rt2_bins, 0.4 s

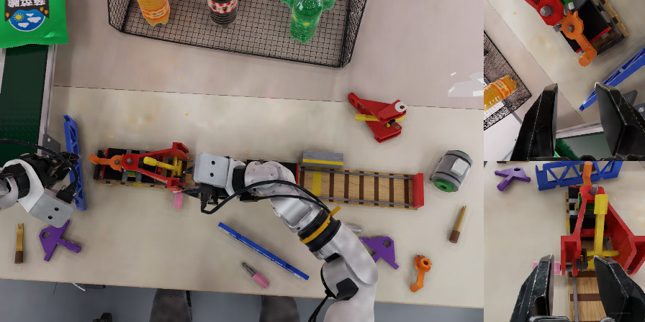R 302 75 90, 5 86 -51, 100 -6 -1, 31. L 316 275 135, 47 -34 -81, -53 63 -57, 29. Camera 139 -29 850, 26 1 -97, 3 -100 0

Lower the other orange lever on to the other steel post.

0 134 123 129 129 121 123 113 128 128 128 128 128 128 166
